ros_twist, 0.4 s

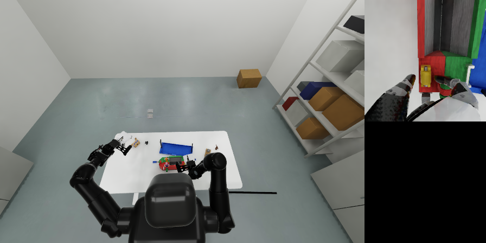R 378 -101 84, -1 14 -99, 100 5 0, 28, tips -1 124 193, 0 172 211, -15 121 160, -37 126 155, -59 132 151. L 541 365 159, 20 10 -98, 88 -46 13, 71, tips 4 87 198, 5 186 210, 18 115 159, 40 119 155, 62 123 151. Camera -51 -45 1141, 63 -3 -77, -3 -100 2

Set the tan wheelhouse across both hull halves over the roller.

right_twist: {linear: {x: 0.048, y: -0.159, z: 0.096}, angular: {x: -0.04, y: -0.10, z: 0.12}}
right_gripper: {position: 0.037}
right_thumb: {thumb_x: 0.000, thumb_y: -0.003, thumb_z: 0.001}
right_index: {index_x: 0.001, index_y: 0.004, index_z: 0.000}
right_middle: {middle_x: 0.000, middle_y: 0.000, middle_z: 0.000}
right_ring: {ring_x: 0.000, ring_y: 0.000, ring_z: 0.000}
right_little: {little_x: 0.000, little_y: 0.000, little_z: 0.000}
left_twist: {linear: {x: 0.130, y: -0.062, z: -0.157}, angular: {x: 0.80, y: -0.18, z: -0.22}}
left_gripper: {position: 0.076}
left_thumb: {thumb_x: 0.000, thumb_y: 0.000, thumb_z: 0.000}
left_index: {index_x: 0.000, index_y: 0.000, index_z: 0.000}
left_middle: {middle_x: 0.000, middle_y: 0.000, middle_z: 0.000}
left_ring: {ring_x: 0.000, ring_y: 0.000, ring_z: 0.000}
left_little: {little_x: 0.000, little_y: 0.000, little_z: 0.000}
